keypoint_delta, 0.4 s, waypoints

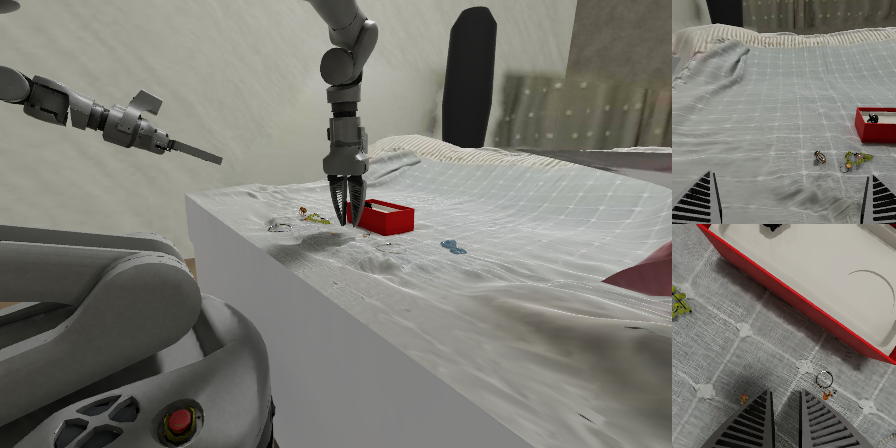R 32 182 768, 5 100 7, 90 -2 -43, 22. L -336 41 893, 76 38 53, 56 4 -82, 119. Camera 221, 0 24 97, 100 0 0

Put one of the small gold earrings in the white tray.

R467510519498499499488501500
